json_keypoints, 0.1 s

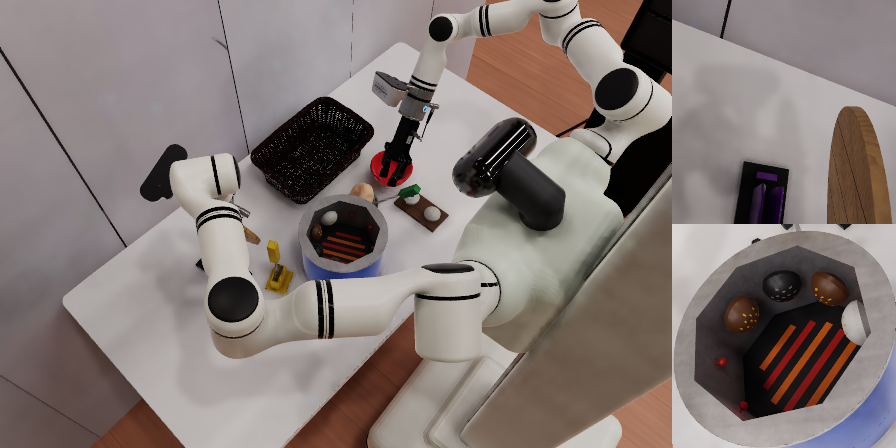R 337 -102 169, -11 57 -81, 84 -38 -38, 39. L 475 255 273, 38 -17 -91, 22 -94 27, 8. Camera -96 540 1202, 36 -39 -85, -74 -68 0
{"right": {"points": [350.3, -170.7, 266.5, 312.7, -90.6, 180.2, 362.3, -113.3, 157.7]}, "left": {"points": [428.8, 274.9, 382.2, 478.1, 241.4, 277.1, 472.0, 267.6, 269.6]}}

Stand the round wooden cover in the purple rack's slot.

{"right": {"points": [350.3, -170.9, 266.4, 312.4, -90.7, 180.2, 362.6, -113.6, 157.4]}, "left": {"points": [453.1, 268.2, 364.6, 492.6, 249.5, 252.3, 489.1, 269.0, 249.6]}}
